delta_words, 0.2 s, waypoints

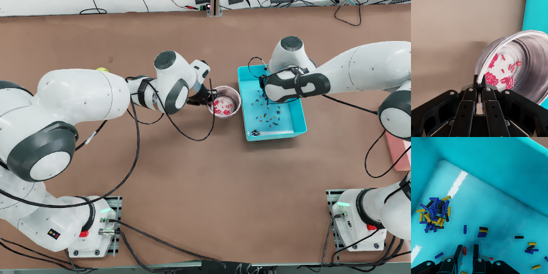R 257 1050 518, -1 100 -2, 55 -1 -84, 19. L -5 957 438, 35 94 3, 93 -35 9, 6. Camera 1069, -2 96 30, 100 2 0

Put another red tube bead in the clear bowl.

R right 1 down 3 away 4 tipaway 1 tipright 1 close 1 L right 1 away 1 tipaway 0 close 6
